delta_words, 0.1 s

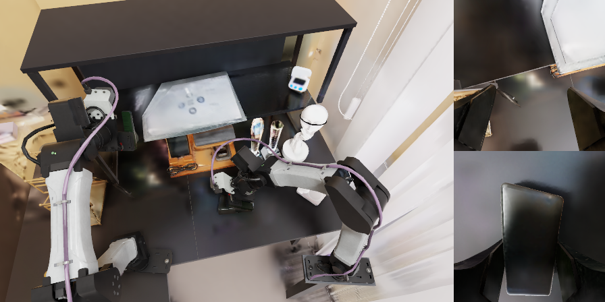R 31 840 362, -55 83 -9, -10 4 99, 56. L -304 568 445, 6 56 83, 100 -2 -6, 87. Camera 874, 0 82 57, 100 0 0

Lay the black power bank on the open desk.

R left 23 down 4 near 1 tipaway 1 ccw 4 tipleft 6 close 41 L right 0
